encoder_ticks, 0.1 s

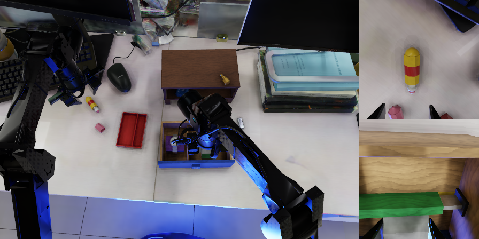R joints 37 128 115 -80 5 28, 351 -72 42, -3 -11 -99, 13 -99 11, 43. L joints 0 140 141 -89 1 -44, 473 300 78, 1 -1 -100, 70 -72 1, 41. Camera 145 -5 769, 37 3 -93, 7 -100 0
2467,3503,3353,1139,2106,2370,43,2049,3637,3650,1035,2054,1543,41

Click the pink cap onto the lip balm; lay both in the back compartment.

2465,3510,3354,1139,2096,2366,0,2049,3637,3650,1035,2054,1543,40
